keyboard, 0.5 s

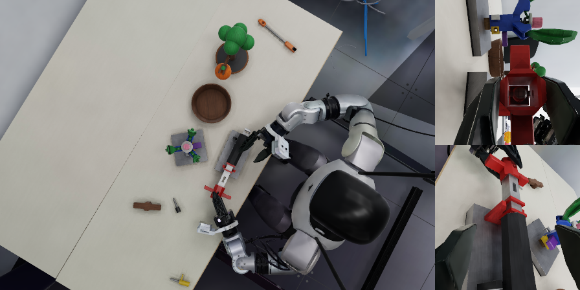R 98 973 5, -67 35 -65, -70 -60 39, 69. L -4 1011 -117, -37 0 93, 1 -100 0, 32. Camera 1083, 0 100 4, 100 0 0

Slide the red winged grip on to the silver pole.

L> d6 w12 x12
